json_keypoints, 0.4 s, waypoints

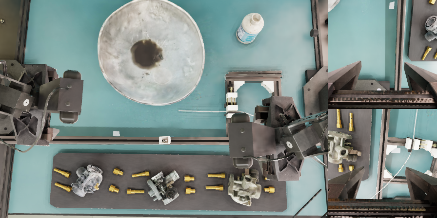R -118 -187 181, 0 18 -98, 100 2 1, 67. L -65 240 181, 0 -18 -98, -100 1 0, 67. Camera -164 11 793, 18 1 -98, 2 -100 0
{"right": {"points": [-118.2, -207.7, 299.5, -161.3, -187.5, 181.0, -73.9, -185.8, 181.7]}, "left": {"points": [-64.3, 262.0, 299.5, -108.3, 240.6, 181.6, -21.3, 239.7, 181.4]}}

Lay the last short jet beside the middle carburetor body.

{"right": {"points": [-86.2, -251.8, 299.5, -129.1, -229.3, 181.2, -41.3, -229.2, 182.0]}, "left": {"points": [-64.4, 261.6, 300.0, -108.9, 240.4, 182.1, -21.1, 239.3, 181.8]}}
